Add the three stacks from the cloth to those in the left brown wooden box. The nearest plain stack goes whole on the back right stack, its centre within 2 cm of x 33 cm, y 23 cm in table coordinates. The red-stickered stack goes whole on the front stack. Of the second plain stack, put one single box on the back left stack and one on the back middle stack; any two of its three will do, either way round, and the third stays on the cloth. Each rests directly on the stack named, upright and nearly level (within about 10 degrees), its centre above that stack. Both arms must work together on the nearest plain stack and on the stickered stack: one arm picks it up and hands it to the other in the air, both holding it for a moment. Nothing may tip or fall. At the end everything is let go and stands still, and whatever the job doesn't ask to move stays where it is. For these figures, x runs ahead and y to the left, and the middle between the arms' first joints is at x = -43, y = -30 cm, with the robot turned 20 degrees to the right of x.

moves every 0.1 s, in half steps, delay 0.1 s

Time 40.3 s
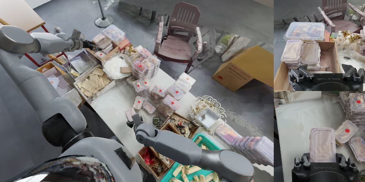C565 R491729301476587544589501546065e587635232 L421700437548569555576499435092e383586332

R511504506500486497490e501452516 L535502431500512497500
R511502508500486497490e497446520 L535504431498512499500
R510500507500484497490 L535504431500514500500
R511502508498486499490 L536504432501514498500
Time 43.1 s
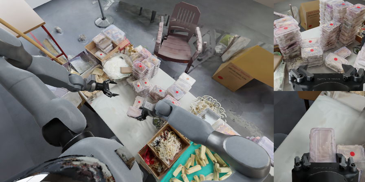C565 R500726309453587513528500596065e583611242 L465709345575564517522499402092e381575324

R503498510500486503490 L537510435498512496500
R507498510502486501490 L537510435498512496500
R507500510500486500490e496520505 L537510435498512499500
R507502508498486499490e499528502 L537510435498512499500
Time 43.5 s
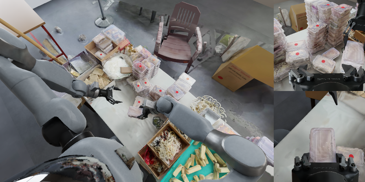C565 R501726310451587508516500599065e582614243 L472712333578562510513499401092e381580326

R502498511499486502490 L539508435500512497500
R503498510502486501490 L537508435500512497500
R504498511502486501490e495520506 L538508433500512497500
R507498508500484500490e496528505 L537508435500512497500
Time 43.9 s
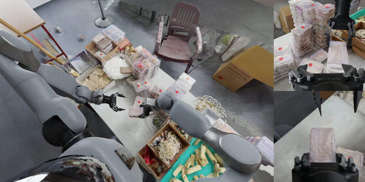C565 R502726311451587502505500600065e581617244 L479714320579562503504499400092e380586329

R501498508499492502490 L525502461498506499500
R498500506 L525510476498504499500
R496502502 L531518478
R496502499e506528489 L531518478501504498500
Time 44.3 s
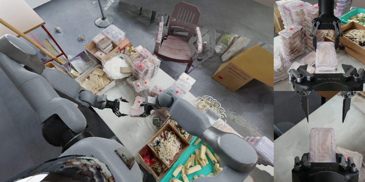C565 R503726312451587500500500600065e581621244 L484717312579561498499499400092e378594331

R496500499e507532488 L516508489
R496500499 L513510500
L516516502
L519514502
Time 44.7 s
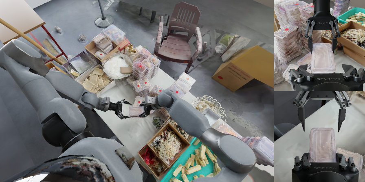C565 R502726312450587499500501600065e582624243 L488720310579561497497499400092e378601333

Re506528489 L515510504
Re505532486 L512508504
R497500500 L509506504
R500500500 L508504503
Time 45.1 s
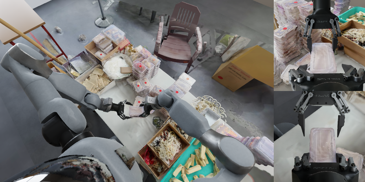C565 R502726312450587499500501600065e582627242 L491722310579561497497499400092e377606333

L509504502
L510506503
Re504526488 L509504504
Re503524490 L505502504
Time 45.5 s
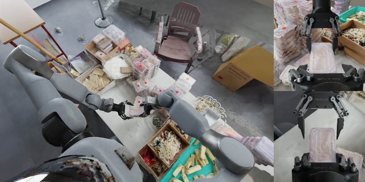C565 R503726312451587499500501600065e582627242 L492724310579561497497499400092e377609334

R496498499
hold
hold
hold
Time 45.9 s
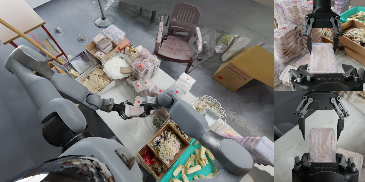C565 R503726312451587499500501600065e583630241 L492724310579561497497499400092e377610334

hold
hold
hold
hold
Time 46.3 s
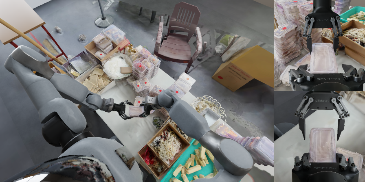C565 R503726312451587499500501600065e583630241 L493724310579561497497499400092e377610334

hold
L500500500500500500461
L500500500500500500461
L500500500500500500471
L500498497498500499488
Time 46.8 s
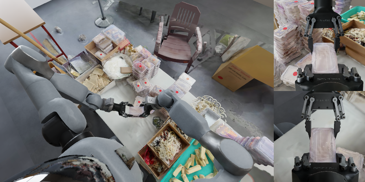C565 R503726312451587499500501600065e583630241 L493724310579561498498500400065e377610334

L500498497498500499488
L500500497500500500488
hold
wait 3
R499500502500500500524
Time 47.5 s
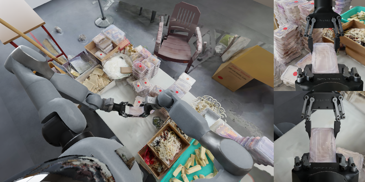C565 R503726312451587499500501600065e583630241 L493724310579561498498500400065e377610334

R499500502500500500524
R500502500500500500519
R501502498500500500506
hold
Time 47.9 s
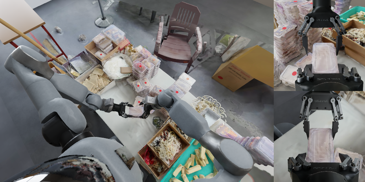C565 R502725312450587500500500600087e583630240 L492724310579561497497499400065e377609334

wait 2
R504496501500506500500 L476494502500496500490
R508488503502512501500 L452490504500492500490
R504488505503518502500 L434488501499492502490
R499492504503522502500 L432486504497492500490
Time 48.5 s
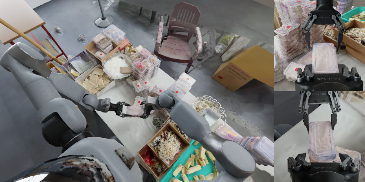C565 R504724313450587504506499600087e584631238 L486722311580561501501500400065e378603333

R494498501503522502500e515530466 L436482519499490502490
R494500501503522502500e514532465 L440480530499488502490
R493500502502522504500 L455476543500488500490
R495500504502522504500 L465478554500488500490
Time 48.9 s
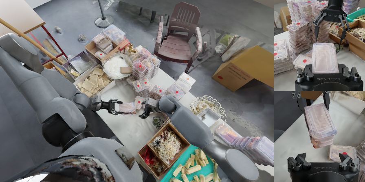C565 R504724314451586514523497597087e587635232 L474718315579561506508499400065e380590331

R495502504503522502500 L472476564502490501490
R494502501503522502500 L475476564502490501490
R492502501504520505500 L478474566501490498490
R493502502502522504500e506508482 L478474566500490500490
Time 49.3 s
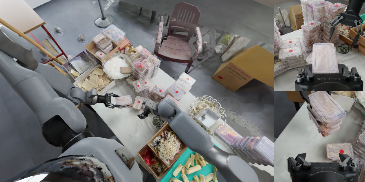C565 R503725315453585524539495592087e588640227 L469713327579561512516498401065e382580328

R494504501502522504500e505500486 L475474569502490501490
R497506500504520501500 L478472566503490500490e488472469
R498510499502522501500 L477472568503490500490e481478466
R491506498502522504500e501514488 L475474569502490501490
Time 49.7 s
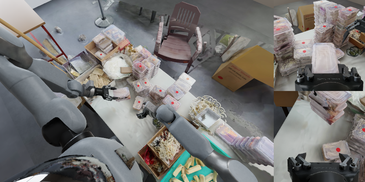C565 R503726317456583534554494584087e589643223 L465708339578561517523498403065e382574324

R492504504503522502500e500504493 L474476571502490501490
R497508500502520501500 L475476569503490500490
R493508500500520503500 L477478570503490500490e479496472
R494506501503522502500e500506497 L477478570502490501490e474500471
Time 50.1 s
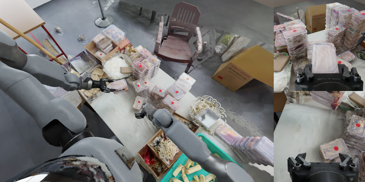C565 R502728318461582543567494574087e589647221 L460703352576561523529499404065e381570319

R494506501504520501500 L476478575503488500490
R491508498503520502500 L475480574503488500490
R493510500502522504500e494518498 L476484572502488501490
R492508501502520504500e495510504 L476484575502490501490
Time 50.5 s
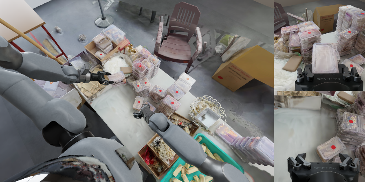C565 R501729319468580551579493561087e588651219 L456700365574561529537499407065e378571316

R492508501502520501500 L476482575503490500490
R489508502503520502500 L478484576503488500490e488512496
R484506501502520504500e488516509 L477488573500488500490
R488504503502522504500e490506517 L479486574500488500490
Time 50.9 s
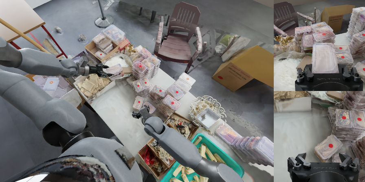C565 R501731320475578557588493547087e585655219 L452697379571561534544499410065e376572316

R489504504504520501500 L478486576503488500490
R489508502503520502500 L479488574503490500490
R486510499502520504500e486512519 L478490576502490501490
R488506506502520504500e487502528 L478488579503488500490
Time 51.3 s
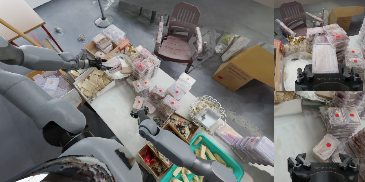C565 R500733321484577562595494532088e582660220 L448696393569561539550499414065e375575317

R492506504502518501500 L478488576501488498490
R492508504503520502500 L477490573500488500490
R490510503503522502500 L478488579503488500490
R489510504503522502500e472532511 L479490577503488500490
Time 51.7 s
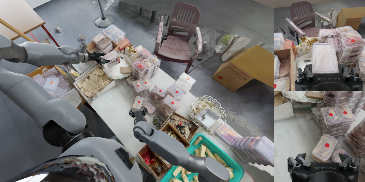C565 R499734322493575566598494517088e579663223 L445694407565561544557499418065e375580320

R490510507502522504500e470532510 L478492576502488501490
R492512504502522504500 L478492576503490500490
R492510504503522502500 L477492578501490498490
R491508506503522502500 L475494576500488500490
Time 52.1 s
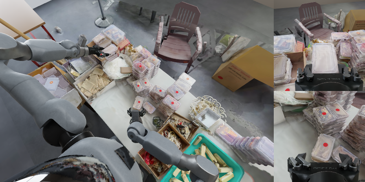C565 R498736323503573568600496500088e572671225 L442694421562561549563499422065e374586323

R490508507502522504500 L475490579503486500490
R492510507503522502500e451552485 L477492578503488500490
R495508506503520502500e449552481 L477494570502488501490
R492512501499516504500 L480492563503490500490
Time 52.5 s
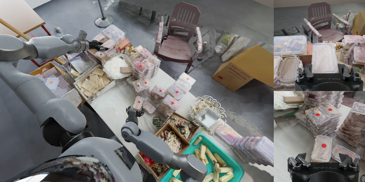C565 R498738324513572569599497484088e564679225 L438694435558561554569499427065e374593327

R495506506502514501500 L484492551503492500490
R496502505502508501500 L488496529
R496504502502506501500e476526482 L490494523
R500502503502508501500e471530478 L491496526500496500490
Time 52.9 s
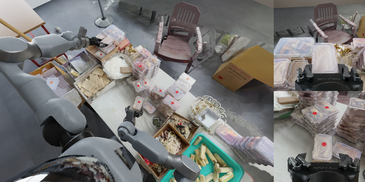C565 R497739325518571568597499476088e558684223 L436693443556561557572500430065e375598329

R497508498499508502500 L491498526
L493496522
R498500503502504501500 L492496517500496500490
Re478520483 L494494515
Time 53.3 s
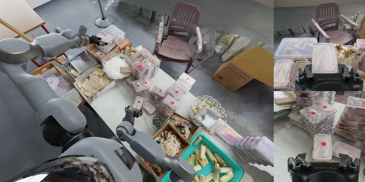C565 R496740325520571567596499471088e554688221 L435694447554561557573500431065e375602330

R498500503500504500500e473524480 L495494514
R498504499 L495496514
R500500503502504501500 L494496515501496498490
L495496514
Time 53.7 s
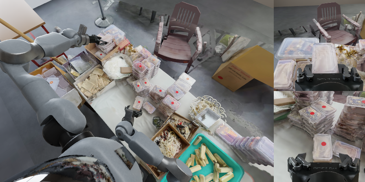C565 R496740325522571567595500469088e551690219 L434694449554561558574499432065e375603331

Re481516486 L498494509
Re482514487 L499494504
R498504496 L499494504
L498494503
